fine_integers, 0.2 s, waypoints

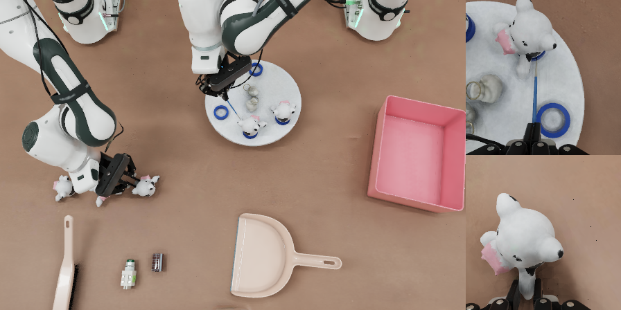R 595 -301 24, 9 44 -89, 88 -45 -14, 18. L 365 -16 153, 20 15 -97, 61 -79 1, 3. Camera 871 32 1047, -34 -2 -94, 0 100 -2
59518,-30064,2416,-23788,-14005,-4344,1810,36516,-1553,15308,-28827,-9809,-3647,338

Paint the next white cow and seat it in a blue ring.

59518,-30064,2416,-23788,-14005,-4344,29,33934,-3179,18410,-28750,-9847,-3619,0
